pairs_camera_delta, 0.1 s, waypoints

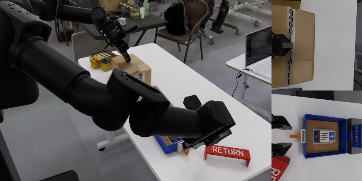R 202 205 924, -15 53 84, 93 -21 30, 33. L -44 -171 1380, 37 63 68, 50 48 -72, 0. Camera 761, 0 -83 -56

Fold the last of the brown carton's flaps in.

R: position x=+0 y=+0 z=+1 grip=-1 | L: position x=+4 y=+6 z=+5 rotation rx=+0.1 ry=-0.5 rz=-0.3
